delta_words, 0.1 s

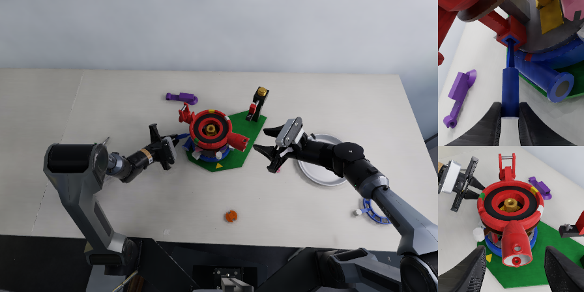R 120 639 315, -73 49 47, 54 0 84, 51. L -159 811 403, 53 49 70, 22 72 -66, 14. Camera 871, 0 91 42, 100 0 0

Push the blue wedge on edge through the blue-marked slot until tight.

R open 1 L right 7 down 1 away 3 tipaway 0 close 14
